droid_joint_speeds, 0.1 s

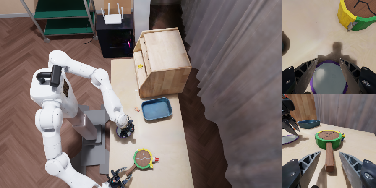R joints -97 -43 107 -52 29 -13 69, 400 -482 52, 75 54 -38, 58 -82 0, 51. L joints 27 -100 0 -59 -112 46 51, 434 -205 42, 28 -21 -94, -60 -80 0, 57. Camera 472 -586 1431, 5 46 -89, 100 -9 1

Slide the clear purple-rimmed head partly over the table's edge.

[0.00, 0.00, 0.00, 0.00, 0.00, 0.00, 0.00, 0.42, 0.08, -0.06, 0.11, 0.18, 0.18, -0.08, -0.23, 0.35]
